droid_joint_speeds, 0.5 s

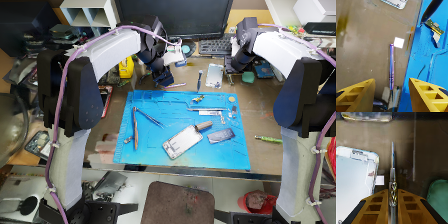R joints 6 143 123 -49 2 5, 563 -222 20, 36 -1 -93, 0 -100 1, 8. L joints -18 137 120 -55 24 52, 484 38 61, 13 -48 -87, -96 -27 0, 42. Camera 59 3 546, 48 6 -87, 7 -100 -3

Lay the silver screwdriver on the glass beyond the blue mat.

[-0.01, 0.05, 0.05, -0.02, -0.01, -0.01, 0.97, 0.00, 0.00, 0.00, 0.00, 0.00, 0.00, 0.55]
